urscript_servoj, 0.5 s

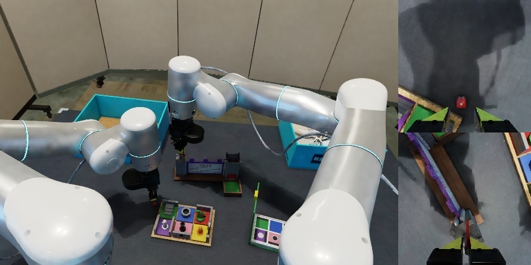R joints -102 30 0 86 -82 14 -99, 766 101 146, 0 0 -100, -90 43 0, 7. L joints 101 69 23 116 93 32 110, 606 180 62, 0 0 -100, 92 39 0, 28. Camera 15 -3 911, 75 3 -66, 7 -100 4
servoj([-1.7866, 0.5220, -0.0039, 1.5018, -1.4245, 0.2402, -1.7266]) # right
rq_move(234) # right
servoj([1.7608, 1.2040, 0.3996, 2.0301, 1.6272, 0.5612, 1.9188]) # left
rq_move(173) # left

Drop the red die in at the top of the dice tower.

servoj([-1.7862, 0.5211, -0.0043, 1.5004, -1.4237, 0.2391, -1.7271]) # right
rq_move(215) # right
servoj([1.6940, 1.1529, 0.4853, 1.9711, 1.6926, 0.6007, 1.8974]) # left
rq_move(169) # left
